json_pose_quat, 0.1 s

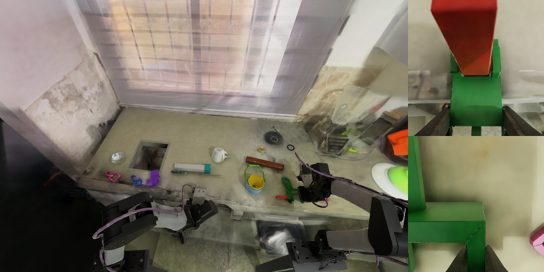R 222 -426 22, 17 -1 -98, -4 -100 0, 9. L 233 74 9, 69 -14 -71, -20 -98 0, 34. Camera -79 64 875, 64 -3 -77, -4 -100 0
{"right": {"position": [0.222, -0.426, 0.022], "rotation": [0.003, 0.996, -0.018, 0.087], "gripper": 0.009}, "left": {"position": [0.233, 0.074, 0.009], "rotation": [0.038, 0.919, -0.096, 0.382], "gripper": 0.034}}

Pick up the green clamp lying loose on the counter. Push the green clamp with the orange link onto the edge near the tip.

{"right": {"gripper": 0.000}, "left": {"position": [0.222, 0.043, 0.009], "rotation": [0.081, 0.924, -0.101, 0.359], "gripper": 0.023}}
